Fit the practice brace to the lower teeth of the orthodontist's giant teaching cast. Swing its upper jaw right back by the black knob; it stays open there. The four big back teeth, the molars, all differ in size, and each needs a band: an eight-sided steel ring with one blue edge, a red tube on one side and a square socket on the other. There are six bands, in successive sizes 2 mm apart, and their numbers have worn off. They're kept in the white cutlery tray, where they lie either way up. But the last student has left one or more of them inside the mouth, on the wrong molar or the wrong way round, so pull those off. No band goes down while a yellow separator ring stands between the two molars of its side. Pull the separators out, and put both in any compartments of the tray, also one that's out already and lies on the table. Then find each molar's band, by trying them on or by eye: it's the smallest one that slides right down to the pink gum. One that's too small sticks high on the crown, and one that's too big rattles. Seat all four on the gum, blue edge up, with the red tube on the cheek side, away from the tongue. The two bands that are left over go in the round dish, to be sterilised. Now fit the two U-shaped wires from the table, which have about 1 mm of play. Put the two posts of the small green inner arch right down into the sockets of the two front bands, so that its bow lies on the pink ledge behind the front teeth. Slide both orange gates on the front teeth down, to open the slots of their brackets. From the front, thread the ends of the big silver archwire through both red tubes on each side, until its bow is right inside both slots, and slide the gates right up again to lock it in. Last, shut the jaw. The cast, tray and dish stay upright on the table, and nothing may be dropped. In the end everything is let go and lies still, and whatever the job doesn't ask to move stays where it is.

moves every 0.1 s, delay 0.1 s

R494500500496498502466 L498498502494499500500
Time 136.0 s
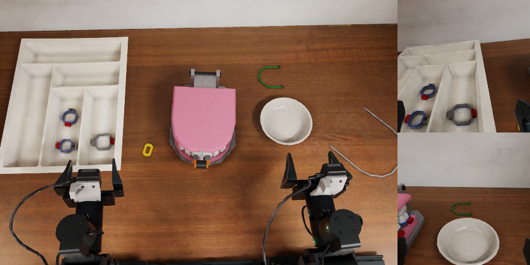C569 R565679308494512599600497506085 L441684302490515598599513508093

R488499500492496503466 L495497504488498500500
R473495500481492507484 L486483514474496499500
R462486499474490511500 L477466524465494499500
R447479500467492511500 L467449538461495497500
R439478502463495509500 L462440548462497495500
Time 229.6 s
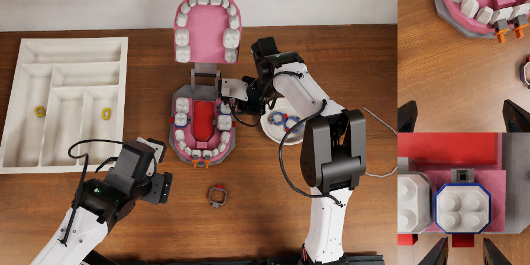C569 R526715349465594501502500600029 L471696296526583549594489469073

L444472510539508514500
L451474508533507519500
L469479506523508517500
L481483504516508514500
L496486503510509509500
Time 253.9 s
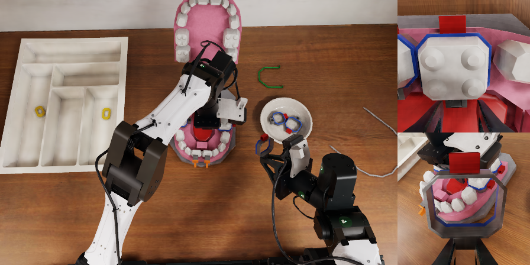C569 R539687307439549563577520560016 L511715336513599499494500400029

R492493496510488497490 L500506501
R492496496505492499490 L500505501
R494496497503494500490 L500502502
R495496498502495500490 L500499503
R495496499502496501490 L501498503
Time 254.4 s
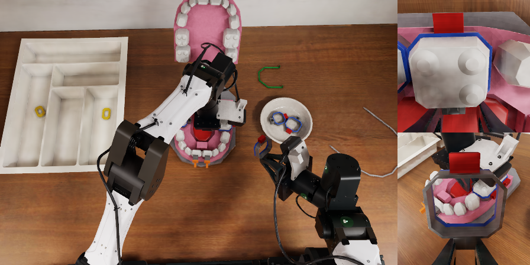C569 R538686306436546561573513567016 L510717336512599497494498400029

R496496499502497501490 L501498502
R497497500
R499499500
hold
hold
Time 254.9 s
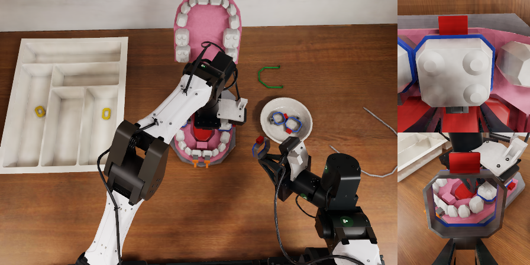C569 R537685306434545560571513569016 L511717336512599498494499400029

hold
hold
R497497502503498499490 L500494502502500499500
R494495503505495498490 L502487504504501499500
R491493505508493497490 L502472505505501498500
R489490506510491497490 L502456508506500497500
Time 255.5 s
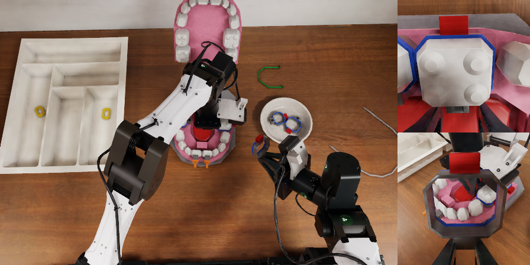C569 R536684307433543560570509571016 L511715336512599498494499400029

R487487506512490496490 L501440505504495495500
R486486505512489496490 L500430501501491494500
R486484506514489496490 L499435495495476488500
R486481508515489496490 L500447494490462483500
R486480508515490497490 L496460487482453481522
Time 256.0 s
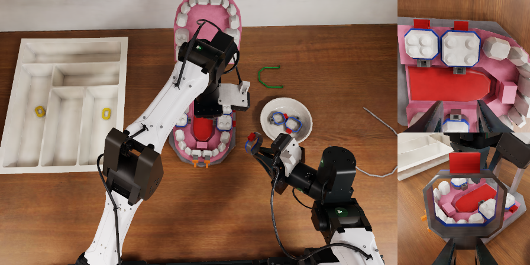C569 R532682310428538558561495579016 L510697336518598496510494401029

R485480507515490497490 L497459485479449480522
R485481507514490497490 L499458480476448479510
R486482507514490496490 L500460477472449480500
R486481508515490497490 L500463477469450480500
R486480507516490497490 L501464478467451481500
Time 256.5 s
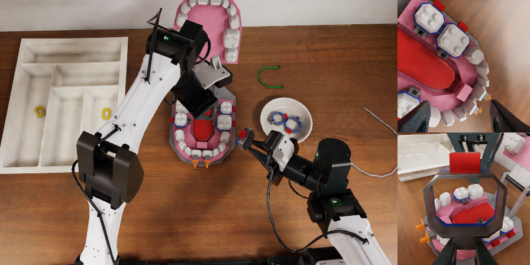C569 R527679312423532555551479584016 L507686332542590488562461432051

R486480507515490497490 L500463479465452482500
R485481506515491497490 L501462479463453482500
R485481507516491497490 L500461479461455482500
R486482507515491497490 L500462478459457483500
R487483507514492497490 L500462478456460483500
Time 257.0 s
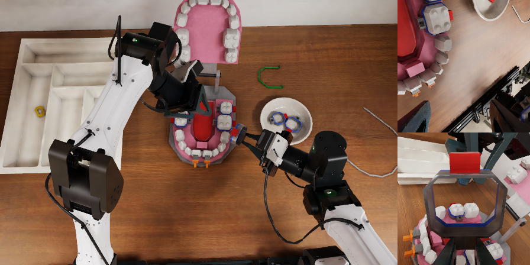C569 R523674315418525551540462584016 L504677327566573483575433501051

R487483506514492498490 L500462478455461483500
R490486504510494499490 L501461478453464483500
R493490502506497499490 L503459476451465482500
R495491501503498500490 L511461474458473484500
R496490501503499500490 L518463471464479486500
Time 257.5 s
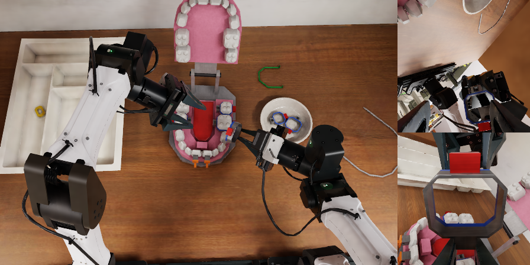C569 R520672316415522548534454582016 L503668322584551484548441566051

R496490501 L521470474475487490500
R496490502 L522477473482493493500
R498492502 L515484478488497496500
R499495501 L507489483491499497500
L503491488494499497500
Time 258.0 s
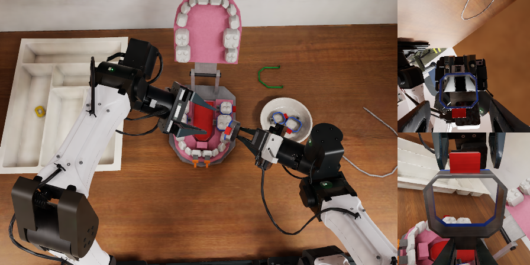C569 R519670316415521548534452581016 L509662317589543486535452580051

L502492489497500497500
L502492488498501497500
L502492489499501497500
L502492491
L502494493
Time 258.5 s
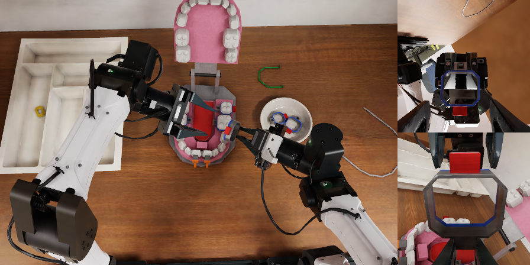C569 R519670316415520548534451581016 L509660315590541486534454582051

L501498497
hold
hold
hold
L505499497
L510497495501499502500
